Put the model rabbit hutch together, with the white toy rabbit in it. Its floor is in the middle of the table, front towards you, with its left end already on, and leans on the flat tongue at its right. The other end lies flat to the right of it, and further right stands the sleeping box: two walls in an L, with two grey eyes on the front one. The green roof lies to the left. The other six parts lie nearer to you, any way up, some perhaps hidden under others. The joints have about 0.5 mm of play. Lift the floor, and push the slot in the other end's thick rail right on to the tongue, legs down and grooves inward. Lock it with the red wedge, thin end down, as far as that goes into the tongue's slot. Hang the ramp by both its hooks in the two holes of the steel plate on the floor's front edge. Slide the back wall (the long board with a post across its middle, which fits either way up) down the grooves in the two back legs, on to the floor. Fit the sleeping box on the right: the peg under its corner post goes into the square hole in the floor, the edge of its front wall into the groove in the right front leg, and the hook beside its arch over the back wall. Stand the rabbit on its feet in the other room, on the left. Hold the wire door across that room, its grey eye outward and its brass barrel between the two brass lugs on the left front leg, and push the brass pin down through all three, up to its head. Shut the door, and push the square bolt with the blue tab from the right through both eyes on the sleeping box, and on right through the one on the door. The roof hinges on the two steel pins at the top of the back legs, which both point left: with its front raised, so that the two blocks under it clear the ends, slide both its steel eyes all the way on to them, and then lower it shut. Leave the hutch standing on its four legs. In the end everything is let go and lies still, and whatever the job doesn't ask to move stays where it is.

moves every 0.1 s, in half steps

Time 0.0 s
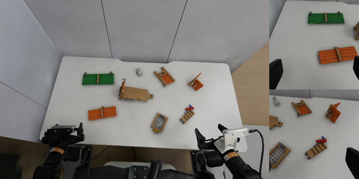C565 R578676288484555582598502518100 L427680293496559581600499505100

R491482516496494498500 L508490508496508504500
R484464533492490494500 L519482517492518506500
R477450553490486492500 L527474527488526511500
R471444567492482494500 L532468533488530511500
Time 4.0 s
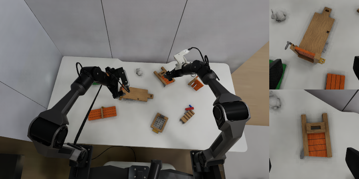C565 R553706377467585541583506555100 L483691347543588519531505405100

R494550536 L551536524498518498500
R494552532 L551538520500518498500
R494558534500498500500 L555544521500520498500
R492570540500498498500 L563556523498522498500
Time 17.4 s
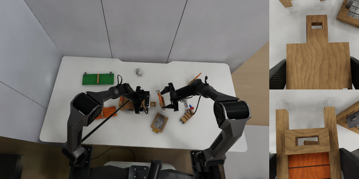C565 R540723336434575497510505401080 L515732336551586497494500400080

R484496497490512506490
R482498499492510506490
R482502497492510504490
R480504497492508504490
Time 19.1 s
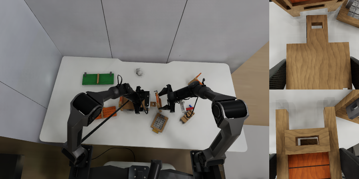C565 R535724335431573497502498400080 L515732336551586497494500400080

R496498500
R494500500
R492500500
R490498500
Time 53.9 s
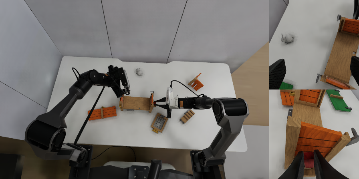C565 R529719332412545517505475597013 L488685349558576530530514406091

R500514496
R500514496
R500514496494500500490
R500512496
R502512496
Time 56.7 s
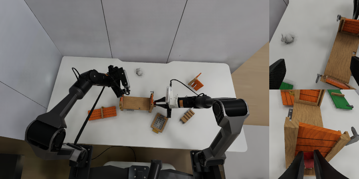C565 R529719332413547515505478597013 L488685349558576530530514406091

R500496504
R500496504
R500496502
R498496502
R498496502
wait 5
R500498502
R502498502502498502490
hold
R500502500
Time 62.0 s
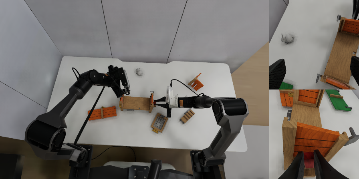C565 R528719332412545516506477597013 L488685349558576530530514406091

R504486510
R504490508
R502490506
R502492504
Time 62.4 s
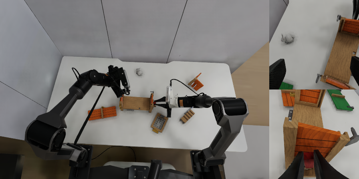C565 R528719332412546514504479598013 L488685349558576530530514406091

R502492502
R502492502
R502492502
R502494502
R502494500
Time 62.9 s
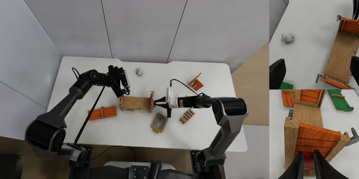C565 R528719332412546514504477597013 L488685349558576530530514406091

R502494498
R502494498
R502498498
R502500500
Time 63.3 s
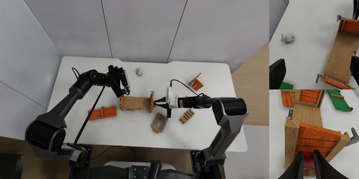C565 R528719332412545515505477597013 L488685349558576530530514406091

hold
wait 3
R502494504
R504490506
R504490508500498502490
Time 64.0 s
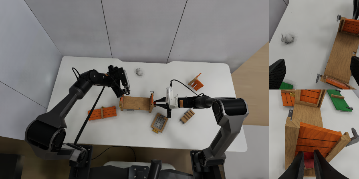C565 R529719332412545515504477597013 L488685349558576530530514406091

R505488512
R504488508
R500488504
R500488502
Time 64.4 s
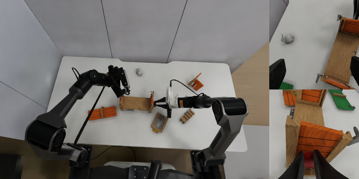C565 R529720331412546514504478598013 L488685349558576530530514406091

R500488502
R500490502
R500490502
R500490502
R502490500
R502494500
R502496502
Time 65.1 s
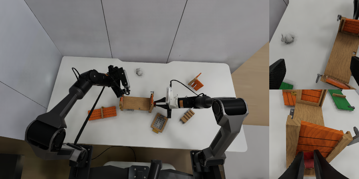C565 R529720331412546514504478597013 L488685349558576530530514406091

R502494502
R502494502
R502494502
R502494502
R502494502
R500494502
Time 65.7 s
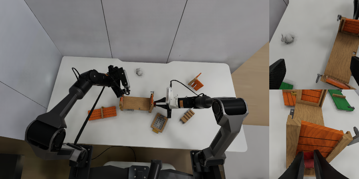C565 R529720331412546514504477597013 L488685349558576530530514406091

R500496500
R500496500
R500496502
R498496502
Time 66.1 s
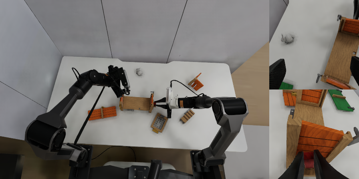C565 R529720331412545514504477597013 L488685349558576530530514406091

R498496502
R498496500
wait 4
R502496504494500500490
R502496508486500503490
R502496508482500503490
R503496512480500505490
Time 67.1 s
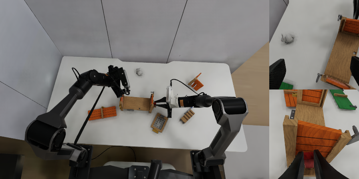C565 R529720331412545511503482598013 L488685349558576530530514406091

R503498514480500505490
R503498514480500503490
R503498514480502503490
R501498514480502503490
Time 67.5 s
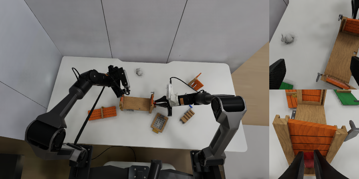C565 R529721332411545505503495600013 L488685349558576530530514406091

R501496514486502503490
R501494514494502502490
R501492512
R501492512
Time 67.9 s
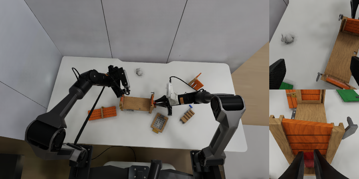C565 R529721333411545503503500600013 L488685349558576530530514406091

R501492512
R501492512
R501492512
R500494510
R500494508
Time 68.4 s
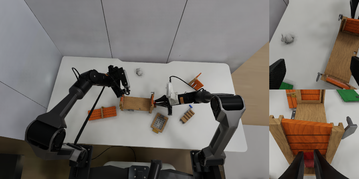C565 R529721333411545503503500600013 L488685349558576530530514406092

R500494506
R500494506
R498496504
R498496504
R498496502
R498496502
hold
R500492498504500504490
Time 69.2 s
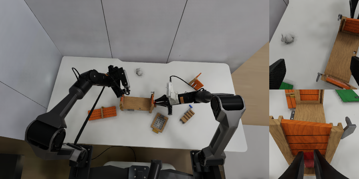C565 R529721334411545503503500600013 L488685349558576530530514406092

R504486496506500508490
R502488494512498505490
R500492490516498501490
R497496488520498499490
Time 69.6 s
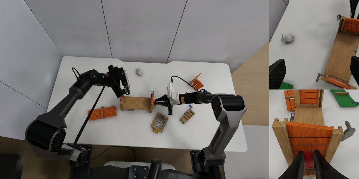C565 R530719334410543505503495600013 L488685349558576530530514406092

R497496488522500497490
R500500490522500495490
R500500490520500495490
R500502490520500495490
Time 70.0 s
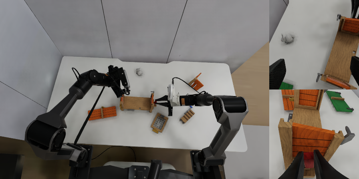C565 R530718333410542512504482598013 L488685349558576530530514406092

R499504488520500495490
R500504490514498495490
R498504490508498496490
R498504490
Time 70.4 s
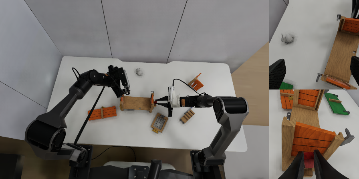C565 R530718333410541515504475597013 L488685349558576530530514406092

R498504490
R497504488
R497504488
R500504492
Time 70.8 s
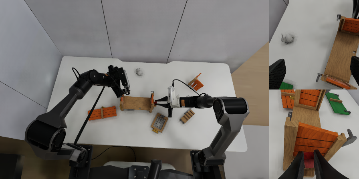C565 R530718333410542515504474597013 L488685349558576530530514406092

R500502496
hold
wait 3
R502502500498496500490
R502504504496494502490
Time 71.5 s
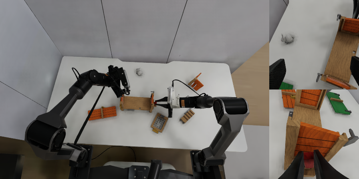C565 R530719332411543514503474597013 L488685349558576530530514406092

R502504504498494502490
R500506506
R500508504
R500506504
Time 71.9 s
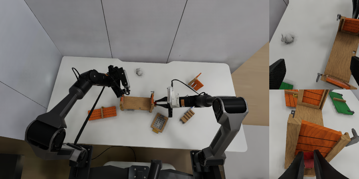C565 R530719332411543512500474597013 L488685349558576530530514406092

R500506504
R500508504
R500508502
R500508498
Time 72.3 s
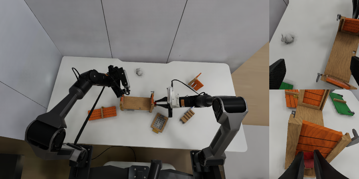C565 R530719332410542511500474597013 L488685349558576530530514406092

R500508498
R500508496
R500508496
R500508494
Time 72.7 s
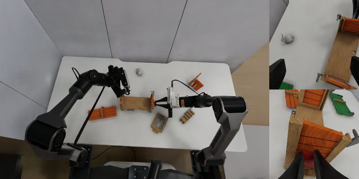C565 R530719332410542512500473596013 L488685349558576530530514406092

R500510496
R502512496
R502512496
R502512496
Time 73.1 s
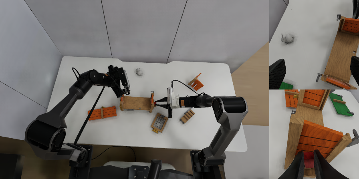C565 R530719332410542512500472596013 L488685349558576530530514406092

R500512496494502502490
R500512496494502502490
R502512498
R502512496
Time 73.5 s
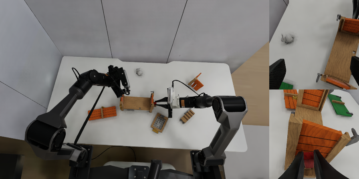C565 R530719332409540513502473596013 L488685349558576530530514406092

R500510496
R500510498
R500510498
R500508498
R500508498
R500510498
R500510498
R500508498
R500508498
R502508498
R500508498
R500500500
R498492502
R498488502498500494490
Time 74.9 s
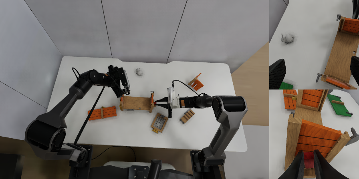C565 R530719332409540513503475597013 L488685349558576530530514406092

R498486506498500492490
R500488506500498494490
R502490504
R502490504
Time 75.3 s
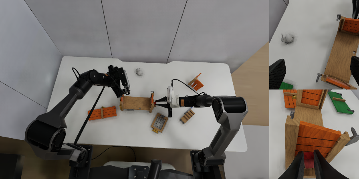C565 R529719332410542512502477597013 L488685349558576530530514406092

R502488504
R502488506
R502488506
R500488506
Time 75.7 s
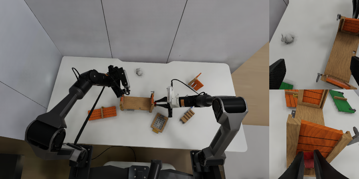C565 R530720332411544511501478598013 L488685349558576530530514406092

R500488506
R500488506
R498488506
R498490506
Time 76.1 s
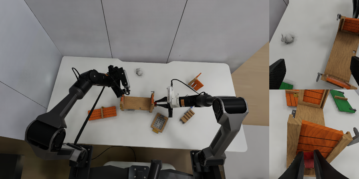C565 R530720332411544511500477597013 L488685349558576530530514406092

R498492504
R498492504
R498494502
R498494502
R498496500
hold
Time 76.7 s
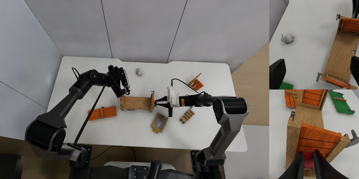C565 R530719332411544511500476597013 L488685349558576530530514406092

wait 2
R500498500
R502498500502498502490
R502500502
R500502502500500502490
R500506500
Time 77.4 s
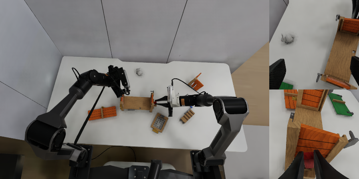C565 R530718333410543511500475597013 L488685349558576530530514406092

R500510500
R502512500
R502514498
R500512496
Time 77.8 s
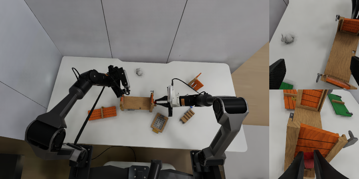C565 R530718333410542512501474597013 L488685349558576530530514406092

R500512494
R500512492
R500512490498500496490
R500512490
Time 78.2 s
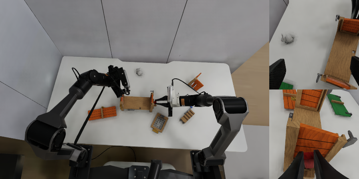C565 R530718333410542512501474596013 L488685349558576530530514406092

R501514488
R501516488
R502518490
R502516492
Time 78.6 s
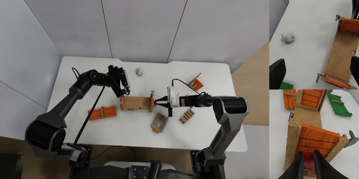C565 R530718333410542512501473596013 L488685349558576530530514406092

R502516492
R502516492494500496490
R502516492494500496490
R502516492494500496490
R502516494
R502512494
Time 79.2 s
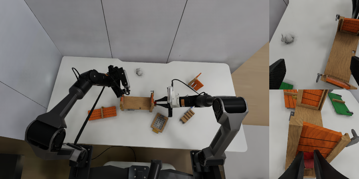C565 R530719332410542512501474597013 L488685349558576530530514406092

R502508496
R500504496
hold
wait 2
R500498500
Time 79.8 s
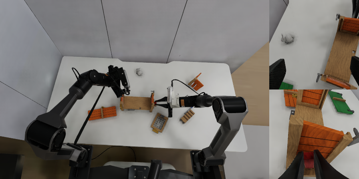C565 R530720332411543512501475597013 L488685349558576530530514406092

R500494504
R500492504500498500490
R500490506
R500494504
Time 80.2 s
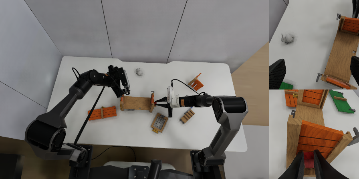C565 R530720332411543511501477597013 L488685349558576530530514406092

R500496502
R500498502
R500498500
R498498498
R498500498
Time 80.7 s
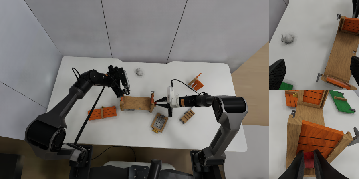C565 R530720332411543511500477597013 L488685349558576530530514406092

R500502498
R500502500
hold
hold
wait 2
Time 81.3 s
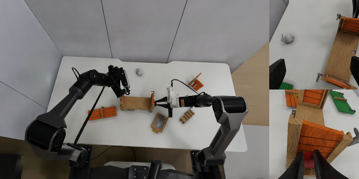C565 R530720332411543511500476597013 L488685349558576530530514406092

R500500502494498500490
R500498504486500503490
R502496508480500503490
R502496510478500503490
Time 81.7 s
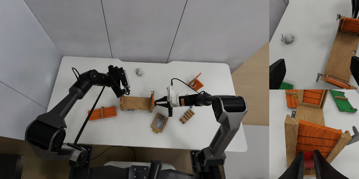C565 R530720332410543508500482598013 L488685349558576530530514406092

R502498510478500503490
R502500510480500501490
R500500510480502503490
R500500510482504503490
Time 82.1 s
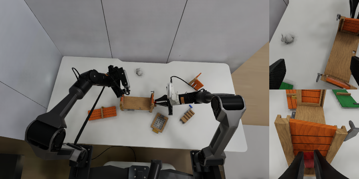C565 R530720334410543504501492600013 L488685349558576530530514406092

R500500508488504503490
R500496508494502502490
R500494506
R502494506
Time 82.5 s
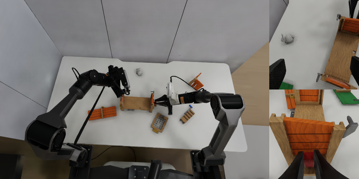C565 R530721334410543504502497600013 L488685349558576530530514406092

R502492506
R502492506
R500492504
R500492504
